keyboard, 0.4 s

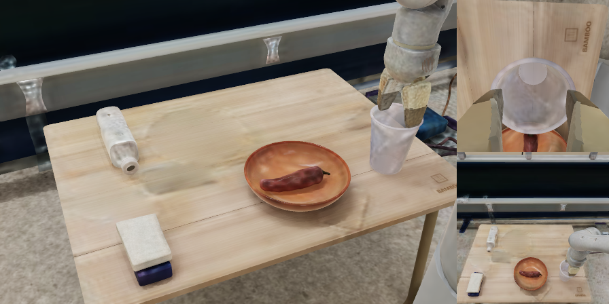R 340 535 881, -1 100 0, 40 0 -91, 79. Camera 665, 0 58 82, 100 0 0

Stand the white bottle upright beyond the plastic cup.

> z31
